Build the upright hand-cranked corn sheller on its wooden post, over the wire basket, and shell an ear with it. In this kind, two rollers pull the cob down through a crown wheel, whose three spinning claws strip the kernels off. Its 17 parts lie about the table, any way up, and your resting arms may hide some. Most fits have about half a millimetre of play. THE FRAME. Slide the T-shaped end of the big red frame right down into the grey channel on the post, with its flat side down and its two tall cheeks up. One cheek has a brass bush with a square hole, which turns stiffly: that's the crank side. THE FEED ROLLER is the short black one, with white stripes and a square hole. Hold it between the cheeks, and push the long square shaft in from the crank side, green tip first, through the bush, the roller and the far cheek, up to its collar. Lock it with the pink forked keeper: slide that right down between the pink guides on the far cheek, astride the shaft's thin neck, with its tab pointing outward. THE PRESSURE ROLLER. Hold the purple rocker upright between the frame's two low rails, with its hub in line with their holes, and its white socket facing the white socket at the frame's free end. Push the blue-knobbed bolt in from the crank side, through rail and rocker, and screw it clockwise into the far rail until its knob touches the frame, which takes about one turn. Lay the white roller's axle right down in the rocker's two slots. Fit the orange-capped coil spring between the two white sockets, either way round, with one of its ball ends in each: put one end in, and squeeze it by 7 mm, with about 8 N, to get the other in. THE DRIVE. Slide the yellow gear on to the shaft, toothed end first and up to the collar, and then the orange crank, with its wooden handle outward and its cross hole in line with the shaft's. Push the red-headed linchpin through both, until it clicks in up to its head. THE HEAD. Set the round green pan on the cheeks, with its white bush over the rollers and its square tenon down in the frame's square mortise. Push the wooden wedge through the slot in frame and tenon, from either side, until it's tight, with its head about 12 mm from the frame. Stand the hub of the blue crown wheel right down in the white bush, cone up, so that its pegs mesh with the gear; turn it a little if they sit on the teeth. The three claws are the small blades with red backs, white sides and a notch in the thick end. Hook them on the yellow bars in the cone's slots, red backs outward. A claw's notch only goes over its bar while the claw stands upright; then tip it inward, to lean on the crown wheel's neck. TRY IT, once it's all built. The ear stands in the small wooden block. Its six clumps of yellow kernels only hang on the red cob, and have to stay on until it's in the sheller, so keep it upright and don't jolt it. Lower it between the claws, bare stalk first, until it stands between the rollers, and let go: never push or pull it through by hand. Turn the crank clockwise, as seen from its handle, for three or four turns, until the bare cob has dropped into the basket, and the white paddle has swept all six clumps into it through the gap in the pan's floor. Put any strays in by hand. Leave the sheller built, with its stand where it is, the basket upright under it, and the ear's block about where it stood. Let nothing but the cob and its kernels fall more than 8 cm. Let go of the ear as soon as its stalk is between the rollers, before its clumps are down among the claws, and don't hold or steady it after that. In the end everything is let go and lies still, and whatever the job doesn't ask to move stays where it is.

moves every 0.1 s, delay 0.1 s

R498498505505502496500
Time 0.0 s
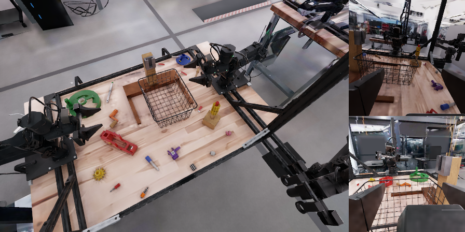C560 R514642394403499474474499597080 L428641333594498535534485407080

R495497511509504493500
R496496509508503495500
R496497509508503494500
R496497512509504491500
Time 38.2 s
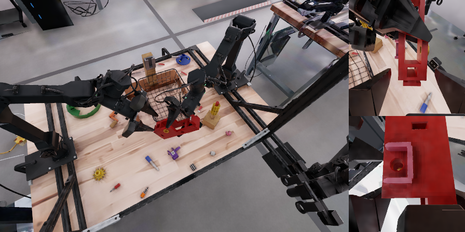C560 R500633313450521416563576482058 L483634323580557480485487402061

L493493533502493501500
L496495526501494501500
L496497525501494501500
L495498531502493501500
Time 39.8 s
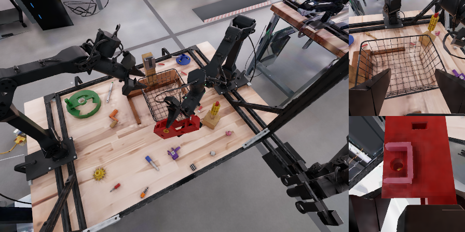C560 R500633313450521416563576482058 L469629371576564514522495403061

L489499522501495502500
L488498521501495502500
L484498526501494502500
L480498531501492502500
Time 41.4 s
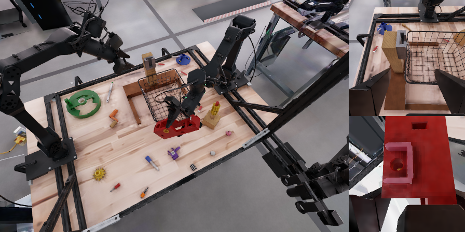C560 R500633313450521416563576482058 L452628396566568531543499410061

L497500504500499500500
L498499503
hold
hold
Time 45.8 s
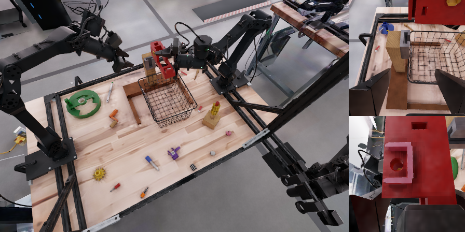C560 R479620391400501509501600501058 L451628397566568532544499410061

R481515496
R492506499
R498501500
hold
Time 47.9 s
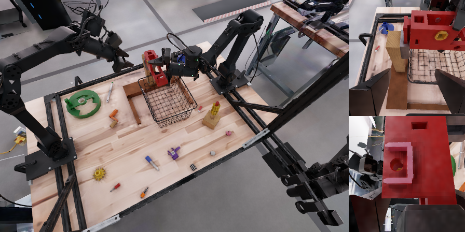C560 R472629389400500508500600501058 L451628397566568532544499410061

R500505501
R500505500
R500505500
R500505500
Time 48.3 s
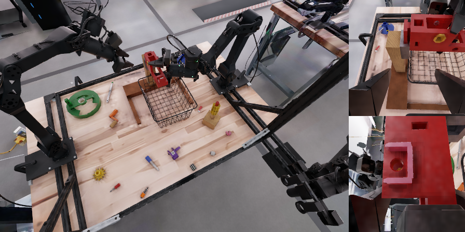C560 R472631389400500508500600501058 L451628397566568532544499410061

R500503500
hold
hold
hold
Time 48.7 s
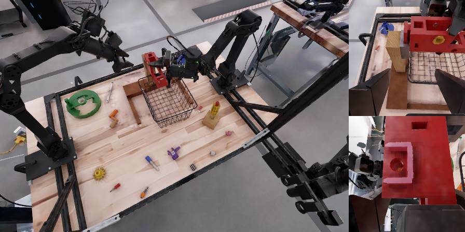C560 R473632389400500508500600501058 L451628397566568532544499410061

R500504500
R500508500
R500508501
R500508501
R500507500
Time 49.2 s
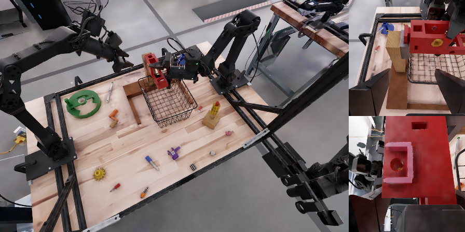C560 R473634389400500508500600501058 L451628397566568532544499410061

R500508500
R500507500
R500507501
R500506500
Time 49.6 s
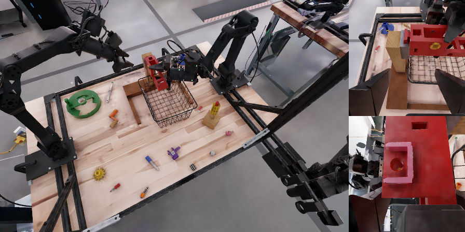C560 R473637389400500508500600501058 L451628397566568532544499410061

R500506500
R500505500
R500504500
R500505501
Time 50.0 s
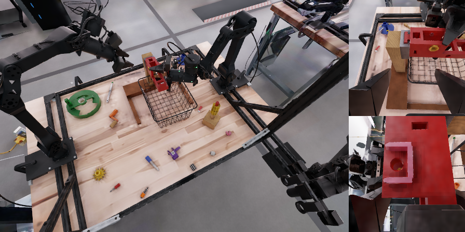C560 R473639389400500508500600501058 L451628397566568532544499410061

R500505501
R501506501
R500507500
R500508501
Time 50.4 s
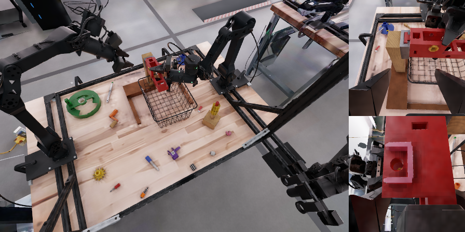C560 R473639389400499508499600501058 L451628397566568532544499410061

R501509501
R501509500
R501510500
R500509500
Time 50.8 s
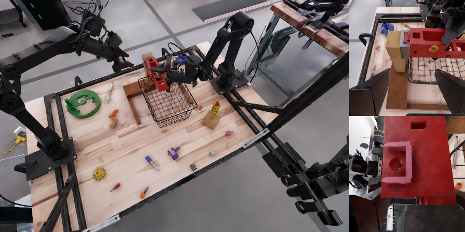C560 R473639389400497508497600500058 L451628397566568532544499410061

R500508500
R501508501
R501507501
R501507501
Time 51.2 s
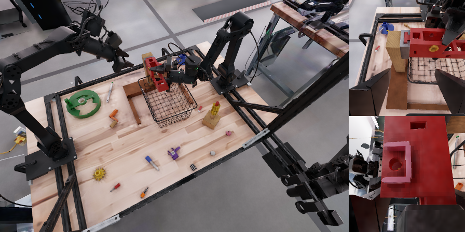C560 R472639389400496508496600500058 L451628397566568532544499410061

R501508501
R501508501
R500508501501500497490
R501508500501500497490
R501507500
R501507501
R501507501
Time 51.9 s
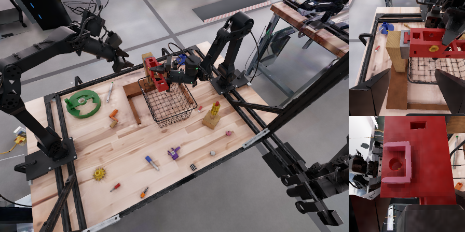C560 R473639389400496508496600500058 L451628397566568532544499410061

R501508501
R500508501501500498514
R501507501501500498507
R501508500501500498506
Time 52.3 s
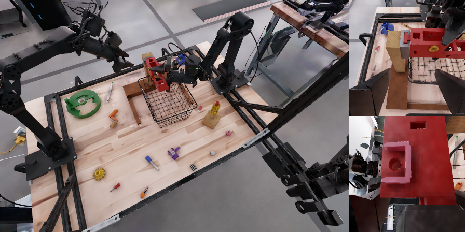C560 R472639389400496508496600500059 L451628397566568532544499410061

R501506500
R500504500
R501504500
R501504500
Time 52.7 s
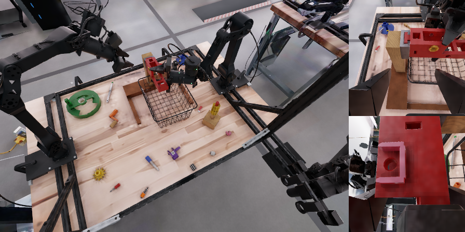C560 R473640389400497508497600500068 L451628397566568532544499410061

R500504501
R500504501
R500504500
R501504500
R501503501
R500504501
R500505501
R500504501
R500504500
R501504500
R501504500
R500504501
R501504500
R501503500
R501504500
R506503501500500496511
R511502501500500493510
R513500500500500493507
R512500501500500494500
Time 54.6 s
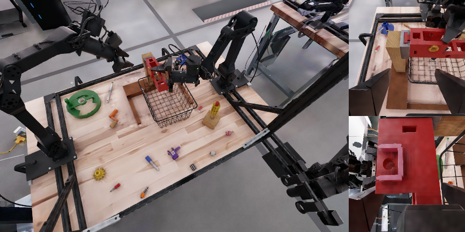C560 R475642389400504508504600501078 L451628397566568532544499410061

R510498500499500495500
R507497500499500497500
R506498500499500496500
R507498500499500495500
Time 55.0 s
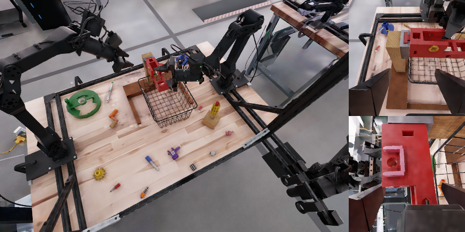C560 R479642389401511508511599500078 L451628397566568532544499410061

R508498500500500495500
R507498500500500495500
R505497500499500496500
R505498501499500496500
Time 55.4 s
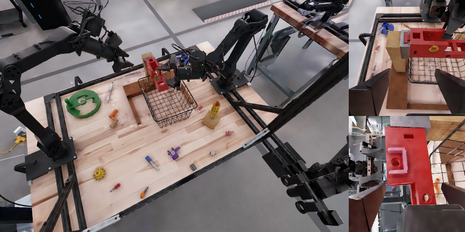C560 R482641390402519508519598501078 L451628397566568532544499410061

R505499500499500497500
R505498500499500497500
R504498500499500496500
R504499500500500496500
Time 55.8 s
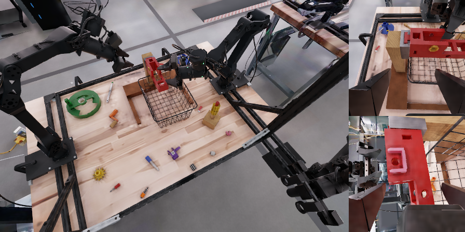C560 R484641390403524508524597499078 L451628397566568532544499410061

R505499500500500496500
R505499500499500496500
R505498500499500496500
R504499500499500496500
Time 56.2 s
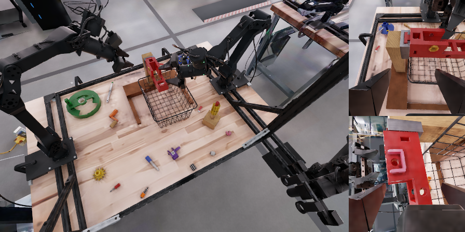C560 R486641390405530508530595499078 L451628397566568532544499410061

R504499499500500496500
R503498499
R502498500
hold
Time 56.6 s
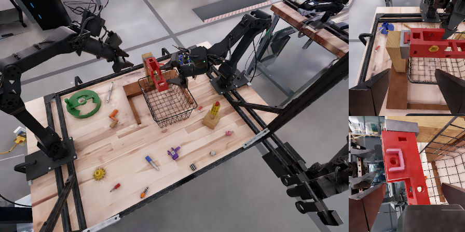C560 R488641389406534508534594499078 L451628397566568532544499410061

hold
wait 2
R501497500
R505490499
R510481499499500499500
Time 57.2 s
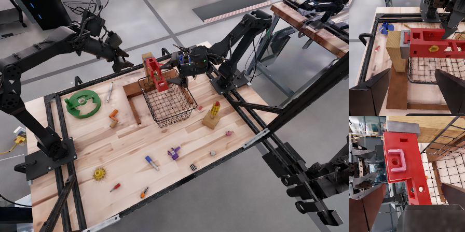C560 R488640390406534508534594499078 L451628397566568532544499410061

R516473501
R521467503
R524466506
R525468509
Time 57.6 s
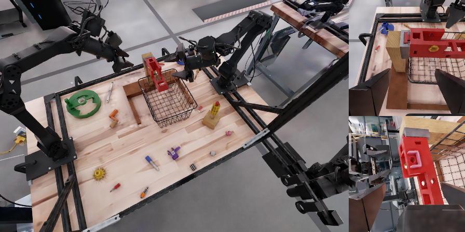C560 R494630390407535508535594498078 L451628397566568532544499410061

R524471510
R520478511
R513486508
R505494503
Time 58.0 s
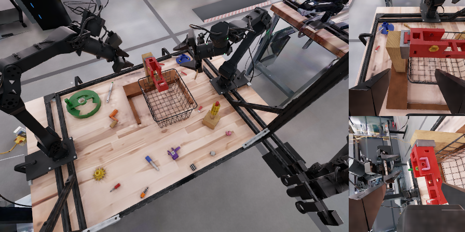C560 R503618394407535508535594498078 L451628397566568532544499410061

hold
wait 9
R500500498502499500500
R497501494505498498500
R495502486509495495500
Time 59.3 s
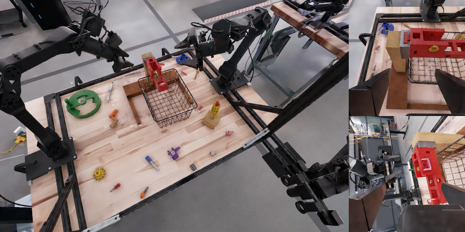C560 R504617394406534508535594500078 L451628397566568532544499410061

R492503479514491493500
R490505472518488492500
R488508466522486490500
R488510460525483489500
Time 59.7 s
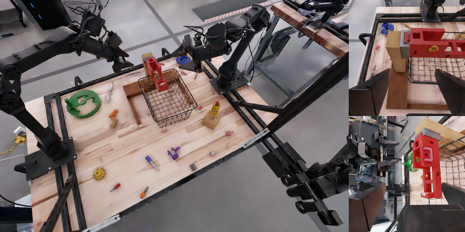C560 R500619385409542504542588523078 L451628397566568532544499410061

R488514455528480488500
R489520450530478487500
R491525446531476487500
R493530445531475486500
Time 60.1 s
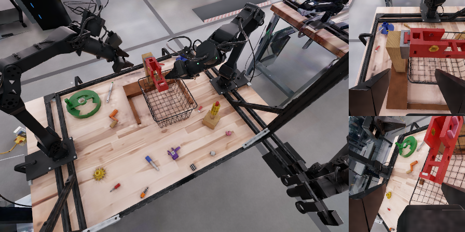C560 R496626367418557499542563566078 L451628397566568532544499410061

R495535444531473486500
R499540444531472486500
R503544447531471487500
R507548450530471487500
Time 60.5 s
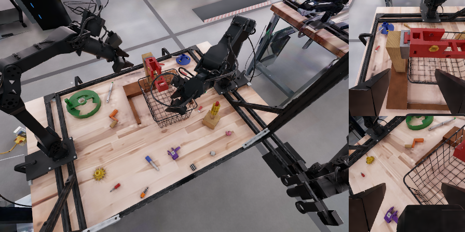C560 R495641345431573498518520596078 L451628397566568532544499410061

R510550454528472487500
R512551458526473488500
R514548463523474489500
R516548469521476489500
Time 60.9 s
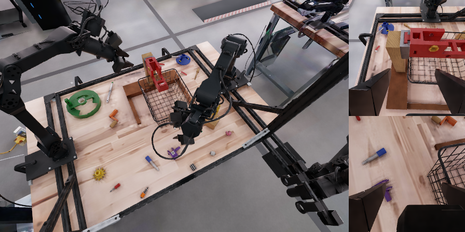C560 R499658329444583503485486598078 L451628397566568532544499410061

R516543475518478489500
R515538481515482491500
R513531486512485493500
R509523491509489495500
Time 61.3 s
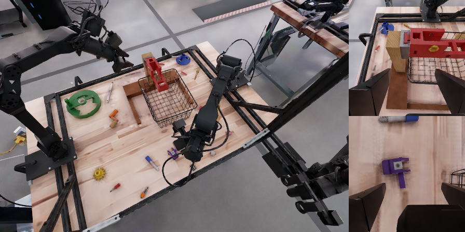C560 R506678318456589510451467580078 L451628397566568532544499410061

R506513494505493497500
R502505498502498499500
hold
hold
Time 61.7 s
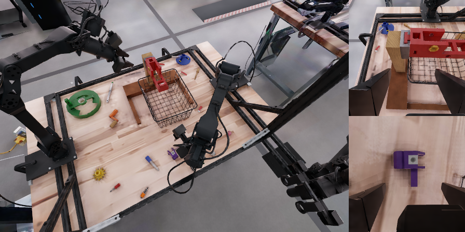C560 R508683316458590512443464574078 L451628397566568532544499410061

hold
hold
hold
R499503501500500500460
R497504501501500500460
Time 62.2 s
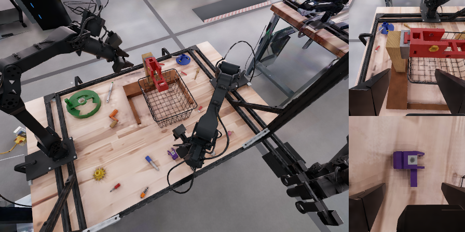C560 R508683316458590512443464574072 L451628397566568532544499410061

R497505502501500500463
R497504501500500500483
R498505501501499500494
R497504501
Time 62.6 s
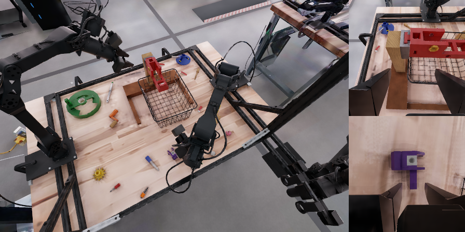C560 R507685317458590513443463574030 L451628397566568532544499410061

R498505501
R497504501
R498504500
R499505500
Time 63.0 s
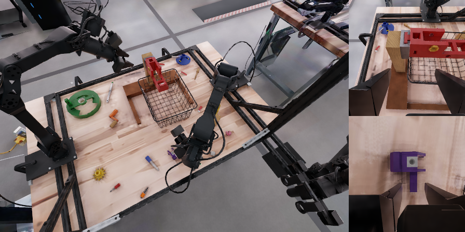C560 R506686317458590513443463573030 L451628397566568532544499410061

R498505501
R498505501
R498505501
R498505501
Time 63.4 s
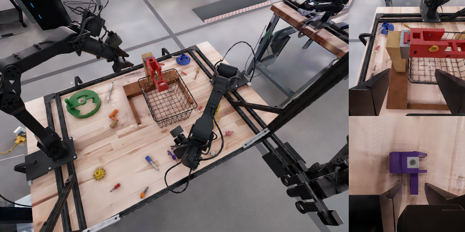C560 R505688317458590513443463573030 L451628397566568532544499410061

R499502500
hold
hold
hold
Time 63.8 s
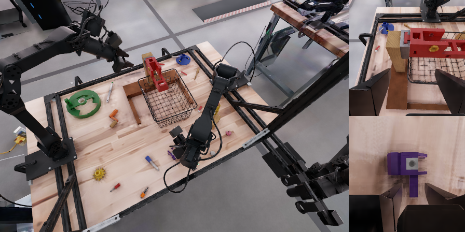C560 R505689317458590513443463573030 L451628397566568532544499410061

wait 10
R500501500500500501471
R500500500500500501471
R501501501500500500483
R500499500500500500490
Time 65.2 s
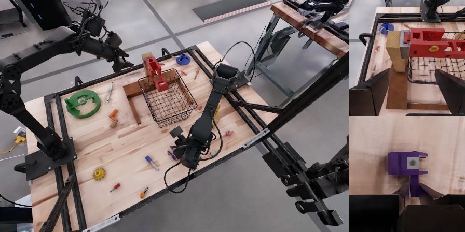C560 R505689318458590513443462573011 L451628397566568532544499410061

R500500500500500500490
R500499499500500500490
hold
hold
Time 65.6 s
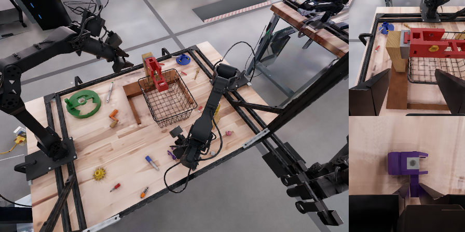C560 R505689318458590513443462573011 L451628397566568532544499410061

hold
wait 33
R497496502500501502490
R488485506500501506490
R478467513501502511490
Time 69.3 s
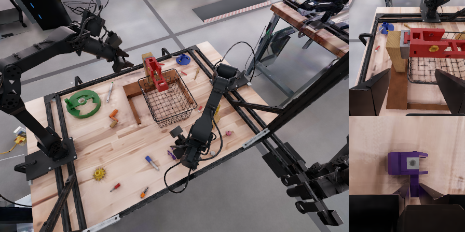C560 R504688318457589514443461573011 L451628397566568532544499410061

R469449520502503517490
R464434528504504521490
R463423537505505524490
R464415545506507525490
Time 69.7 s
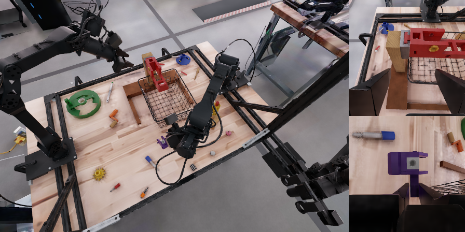C560 R493670324440578517454450573011 L451628397566568532544499410061

R471411553507509526490
R478409558508511526490
R487412561508513524490
R496419559508513522490
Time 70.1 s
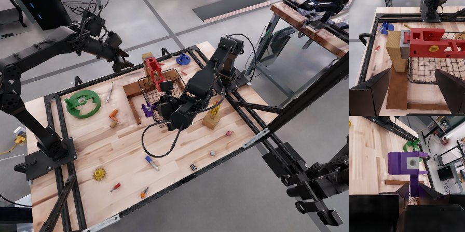C560 R479631345418547532488430571011 L451628397566568532544499410061

R502428556508513519490
R507442548507512515490
R508458537505509511490
R506475522502505507490
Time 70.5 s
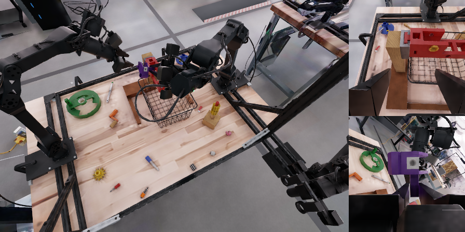C560 R479605364415524547514424564011 L451628397566568532544499410061

R503490509501502503490
R501498502
hold
hold
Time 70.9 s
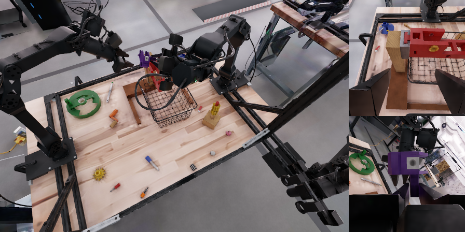C560 R480599369416517551522424561011 L451628397566568532544499410061

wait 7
R498501501
R494502503
R488504506499501499490
R484504508
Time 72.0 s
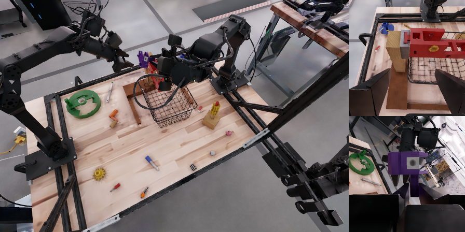C560 R479599370416517551522424561011 L451628397566568532544499410061

R482503511
R482503511
R484501512
R487500510500499501490
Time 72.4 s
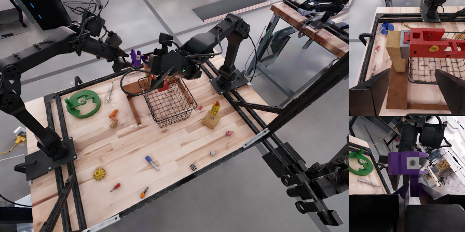C560 R472601374417518552522424561011 L451628397566568532544499410061

R492499507
R497498503
hold
hold
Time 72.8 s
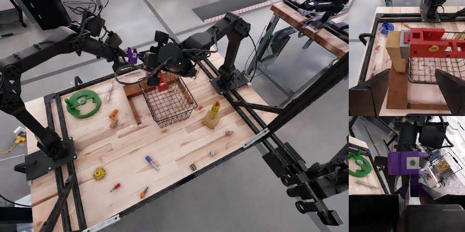C560 R469601377416518552522424561011 L451628397566568532544499410061

hold
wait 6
L489489495500500500471
L479479489500500500471
L473472487501500500481
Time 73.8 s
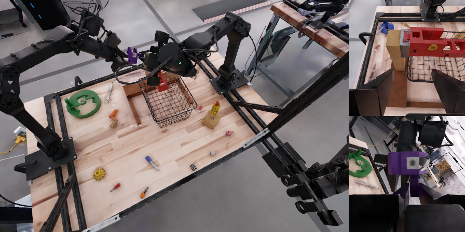C560 R469601377416518552522424561011 L449626396566568531544499410044

L473472487
L484483491
L495493497
hold
